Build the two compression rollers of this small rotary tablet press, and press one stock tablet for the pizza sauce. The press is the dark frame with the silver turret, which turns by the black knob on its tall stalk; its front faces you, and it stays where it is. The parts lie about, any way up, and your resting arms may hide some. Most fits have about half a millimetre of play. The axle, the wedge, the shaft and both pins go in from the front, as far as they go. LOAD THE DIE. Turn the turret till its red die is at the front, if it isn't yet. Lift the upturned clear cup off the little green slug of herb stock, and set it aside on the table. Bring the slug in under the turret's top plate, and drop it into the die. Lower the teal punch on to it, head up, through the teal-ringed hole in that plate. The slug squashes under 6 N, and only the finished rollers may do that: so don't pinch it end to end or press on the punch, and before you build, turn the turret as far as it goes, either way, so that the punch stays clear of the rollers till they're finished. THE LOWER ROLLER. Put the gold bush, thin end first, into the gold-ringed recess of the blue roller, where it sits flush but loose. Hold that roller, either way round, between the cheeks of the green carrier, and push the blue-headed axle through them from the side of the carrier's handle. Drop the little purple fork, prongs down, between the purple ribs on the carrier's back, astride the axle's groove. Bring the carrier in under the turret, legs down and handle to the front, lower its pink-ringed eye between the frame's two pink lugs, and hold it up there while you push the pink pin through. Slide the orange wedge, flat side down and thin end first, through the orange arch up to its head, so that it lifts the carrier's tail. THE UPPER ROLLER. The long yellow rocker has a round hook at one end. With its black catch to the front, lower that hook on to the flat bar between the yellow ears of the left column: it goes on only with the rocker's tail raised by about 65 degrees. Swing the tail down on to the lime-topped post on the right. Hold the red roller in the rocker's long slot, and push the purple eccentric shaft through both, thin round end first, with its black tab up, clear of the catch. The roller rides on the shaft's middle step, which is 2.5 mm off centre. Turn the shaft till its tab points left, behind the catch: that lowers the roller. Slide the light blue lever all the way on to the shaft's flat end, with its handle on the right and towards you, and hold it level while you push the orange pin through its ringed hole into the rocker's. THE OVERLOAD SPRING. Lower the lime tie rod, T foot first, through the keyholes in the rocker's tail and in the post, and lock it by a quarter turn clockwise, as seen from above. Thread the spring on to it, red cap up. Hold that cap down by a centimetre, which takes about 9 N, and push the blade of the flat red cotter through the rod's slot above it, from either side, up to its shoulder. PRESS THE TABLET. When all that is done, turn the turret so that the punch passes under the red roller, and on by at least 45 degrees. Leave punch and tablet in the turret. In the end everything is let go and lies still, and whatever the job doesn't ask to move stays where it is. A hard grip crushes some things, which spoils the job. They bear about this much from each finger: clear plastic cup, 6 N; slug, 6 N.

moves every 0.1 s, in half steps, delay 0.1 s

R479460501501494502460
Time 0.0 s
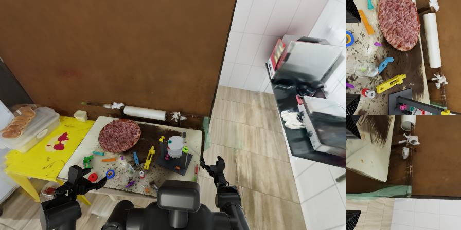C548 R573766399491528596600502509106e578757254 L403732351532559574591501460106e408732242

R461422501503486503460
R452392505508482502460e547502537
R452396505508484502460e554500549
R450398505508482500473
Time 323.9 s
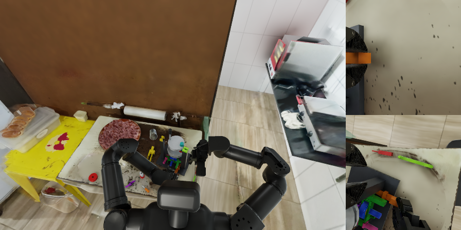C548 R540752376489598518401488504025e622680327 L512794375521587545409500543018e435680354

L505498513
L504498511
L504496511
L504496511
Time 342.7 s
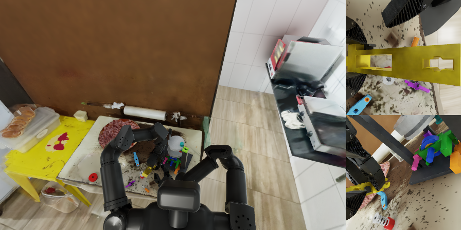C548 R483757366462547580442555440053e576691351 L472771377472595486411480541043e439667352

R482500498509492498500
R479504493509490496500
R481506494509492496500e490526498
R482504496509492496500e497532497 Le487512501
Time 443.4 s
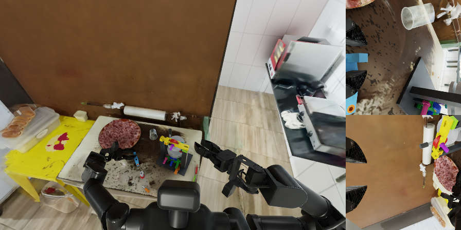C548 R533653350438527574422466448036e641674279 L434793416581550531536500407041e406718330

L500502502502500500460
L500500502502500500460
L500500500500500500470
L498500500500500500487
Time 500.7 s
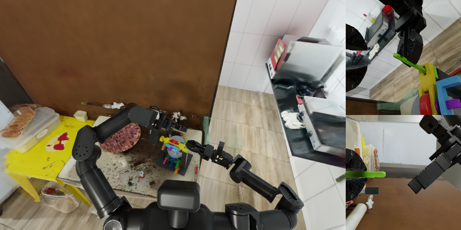C548 R527715391410492542542500591010e636708296 L525690398574564523443540572025e417655339

hold
R500512500
R500520500
R500516500
R500514500
R500516500
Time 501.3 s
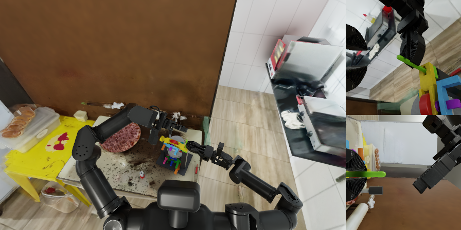C548 R527717391410492543543500590010e636709296 L525690398574564523443540572025e417655339

R500518500
R500516500
R500516500
R500516500
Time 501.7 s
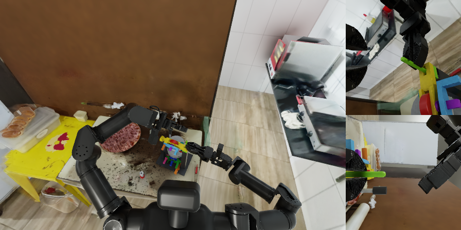C548 R527720391410492543543500590010e635711296 L525690398574564523443540572025e417655339

R500512500
R498506500
hold
hold
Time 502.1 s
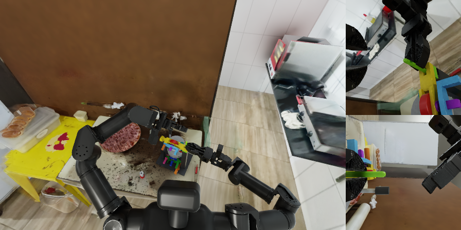C548 R527722391410492542543500590010e635711296 L525690398574564523443540572025e417655339

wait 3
R500504500500516500491
R500502500500532500491
R502504499500536502491
R503504497500536500492
R500504498498536500492
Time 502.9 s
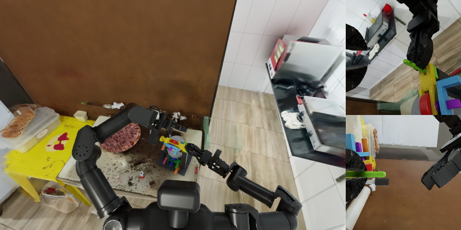C548 R527722391421491561561500579010e636711293 L525690398574564523443540572025e417655339

R500504498498536500492
R500504498498536500492
R500504498498536501491
R500504498498536500492
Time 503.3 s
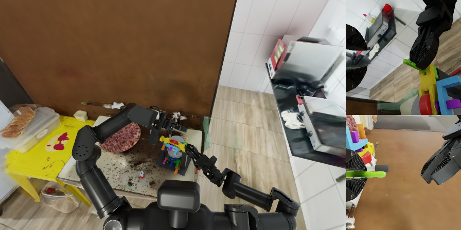C548 R527722391440491580580500560010e634715293 L525690398574564523443540572025e417655339

R499504498498536500492
R498502500498536500492
R498504500498534501492
R498504500498534501492e447570515
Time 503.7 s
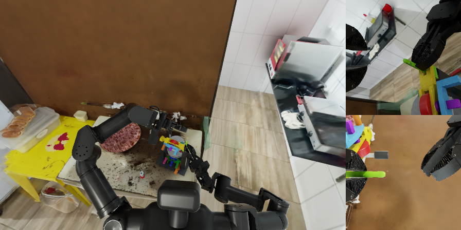C548 R527722391464491593593500536009e628724296 L525690398574564523443540572025e417655339

R498504500498536500492e437574516
R498504500498536500492
R498504500500536500492
R498504500500536500492
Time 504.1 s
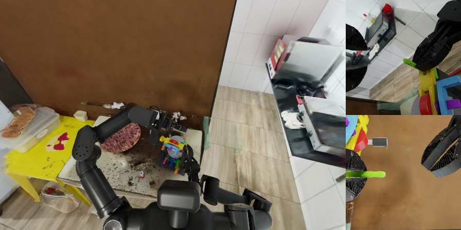C548 R528722391490491599599500510009e615738300 L525690398574564523443540572025e417655339

R498504500498536501492
R500504502498536501492e391568491
R500504502498536500492e384566477
R502506500497538503492
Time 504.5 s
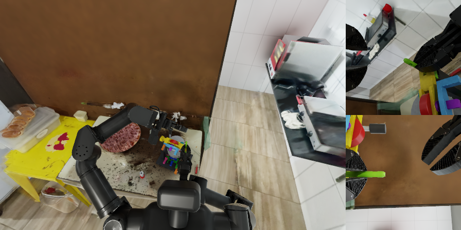C548 R528722391516491598599500484010e596750303 L525690398574564523443540572025e417655339

R500504502498538501492
R498504501498536500516e383530475
R498504501498536500516e376526457
R493512486498522501513
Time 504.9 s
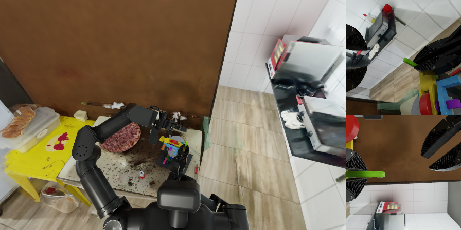C548 R528721391542490590591500458015e574757299 L525690398574564523443540572025e417655339

R485512474498506501506
R490506481e475508459
R490502483e476508464
R492508480
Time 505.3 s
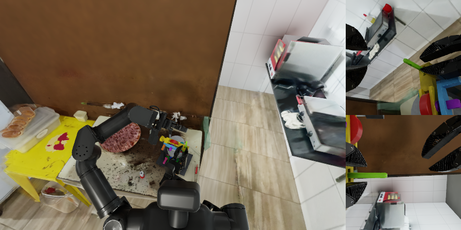C548 R525722387547491588588500453024e564759292 L525690398574564523443540572025e417655339

R492502482
R493500486
R497500493e504500507 Le498502500
R497500493
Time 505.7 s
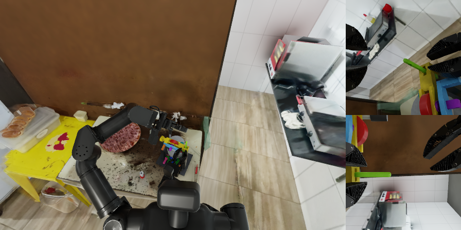C548 R524723384547492588588500452024e562760290 L525690398574564523444540572025e417655339

R499498496e503500503 Le498502500
R497500493e500500498
R496500491
R494500488
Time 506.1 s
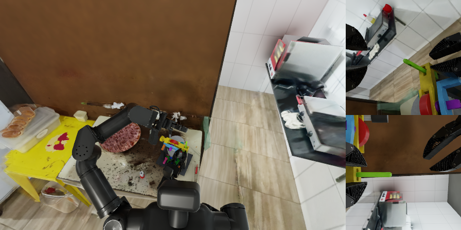C548 R523723382547491588588500452024e562760290 L525690398574564523444540572025e417655339

R497500493
hold
hold
hold
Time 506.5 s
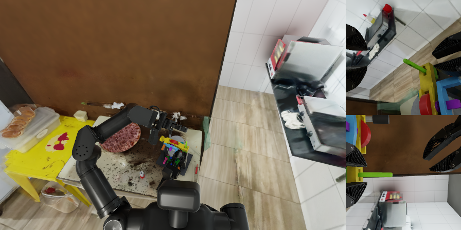C548 R522724381547491588588500453024e562760289 L525690398574564523444540572025e417655339

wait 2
R482490500496484499540
R462484497492468498540
R452480493492462498530e510504474
R452480493495464497512e508504475
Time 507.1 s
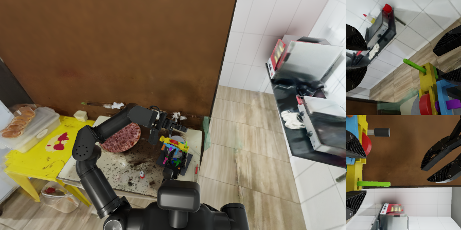C548 R517721381533494594594497466057e564760289 L525690398574564523444540572025e417655339

R477492493496480499500e511500496 Le498502500
R477490495496478499500
R480492497497484497500e516498520 Le498502500
R476484498497480497500
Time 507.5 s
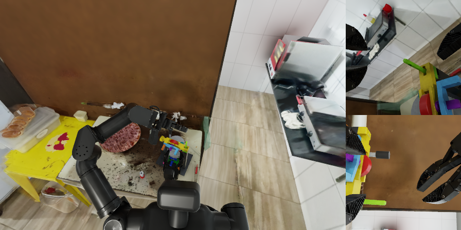C548 R510719380516498599599496484064e566760287 L525690398574564523444540572025e417655339

R460484497495468497500
R458480494494464499500
R458486496495464497500
R458488496495464497500
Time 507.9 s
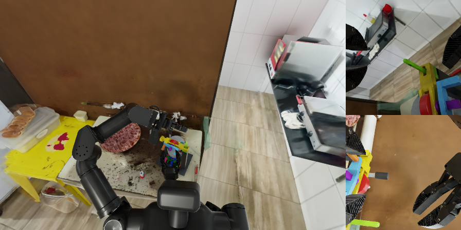C548 R501717379493502600599493508064e569760291 L525690398574564523444540572025e417655339

R458496496493464496500
R460500497495464497500e536486539
R462514497495466497500e554482543
R463522502495466495500
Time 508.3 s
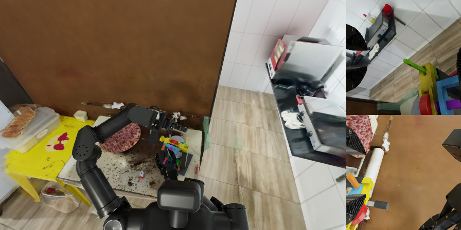C548 R490718377465508593593493535064e574758296 L525690398574564523444540572025e417655339

R461542499495466495500
R465554500495470497500
R477546501495480497500
R478548499497482497500e545482510
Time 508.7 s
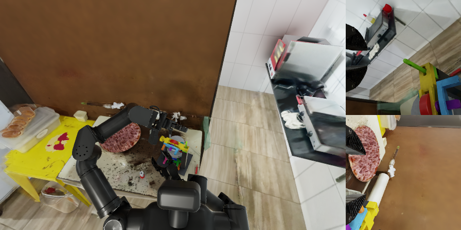C548 R482725376445512583583493556064e586755300 L525690398574564523444540572025e417655339

R472558496497478497500e549480509
R472578496493476494500
R484546498497486497500
R485546501497486495500
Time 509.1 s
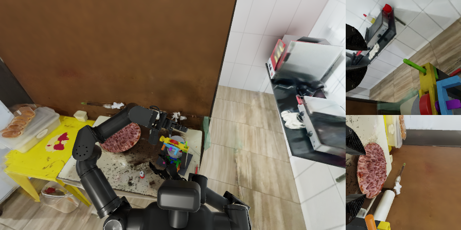C548 R477736375434516573573494568064e594752301 L525690398574564523444540572025e417655339

R472556496497478497500
R473574500495476497500
R485550501497486497500
R485548501497488495500
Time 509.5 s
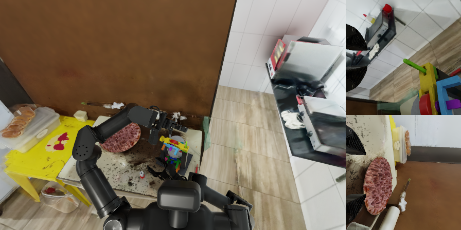C548 R472747374424518562563495578064e597750302 L525690398574564523444540572025e417655339

R472554496497480497500
R472572498495476497500
R485546501497486497500
R485546501497486497500
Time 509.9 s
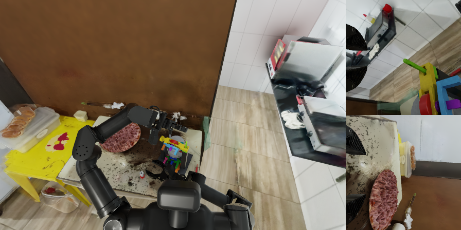C548 R467757373417521551552496586064e597749304 L525690398574564523444540572025e417655339

R474554496497478497500
R473568500495478497500
R481544502499486498500
R485536501499490498500
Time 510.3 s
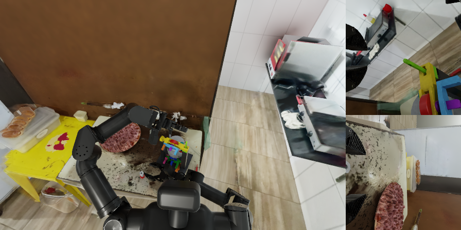C548 R462767372411523539539498592064e595749307 L525690398574564523444540572025e417655339

R484532498498488500500
R486532499498490500500
R490528500499492498500
R490522500499492498500
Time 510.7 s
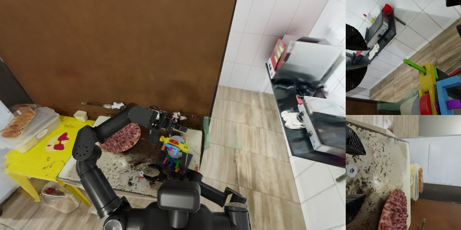C548 R459774372408525532532499595064e592749308 L525690398574564523444540572025e417655339

R492516500498494500500
R494512501498494500500
R494514499
R494512501500496500500
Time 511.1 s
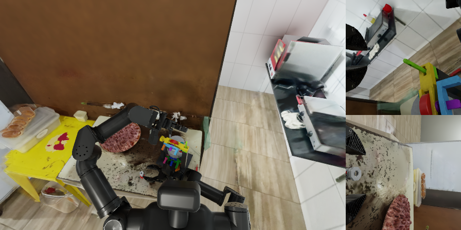C548 R458777371407526527528500596064e590749310 L525690398574564523444540572025e417655339

R492514498500494500500
R496508501
hold
hold
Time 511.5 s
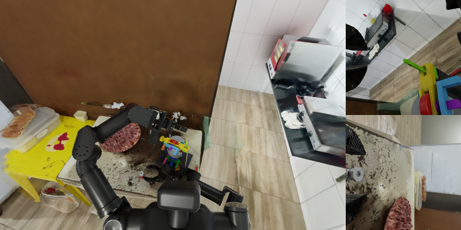C548 R457779371407526525526500597064e589749311 L525690398574564523444540572025e417655339

hold
hold
R489510502500498500489
R481520504500498500489
R487516503500498500492
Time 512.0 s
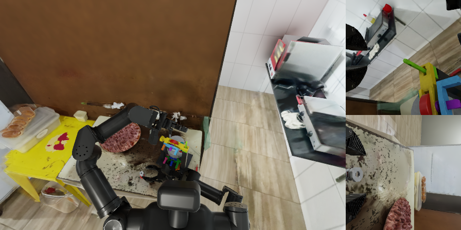C548 R455780372406525524525500597059e588749311 L525690398574564523444540572025e417655339

R489514504
R487514505
R483516502
R491510502
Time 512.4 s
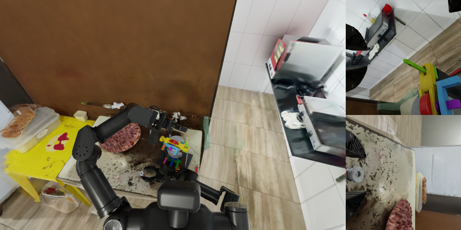C548 R452783372406525524524500597054e584750312 L525690398574564523444540572025e417655339

R494508501
R493508503500498500500
R489510502
R491512504
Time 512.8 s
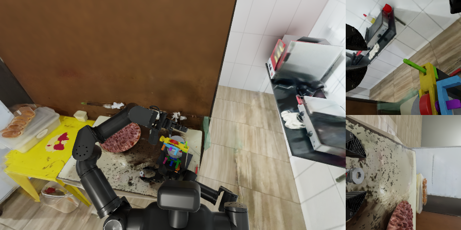C548 R451785373406525523524500597054e582750312 L525690398574564523444540572025e417655339

R491510502
R496506501500498500460e498494510
R498502500500498500460e502494509
R501500502500500500460
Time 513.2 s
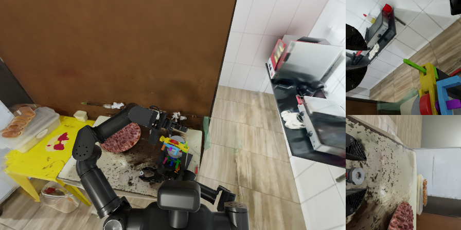C548 R449786373406525522522500597036e580750313 L525690398574564523444540572025e417655339

R503502503500502500474
R504502501500502500474
R502502500498500500474
R502502500
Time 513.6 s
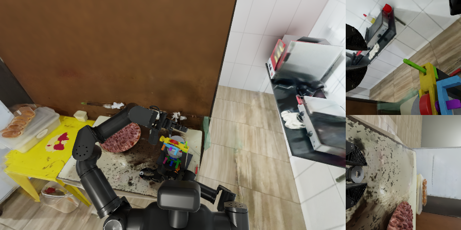C548 R449786373406525522523499597027e580750314 L525690398574564523444540572025e417655339

hold
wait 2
R502490500
R502478500
R500468502
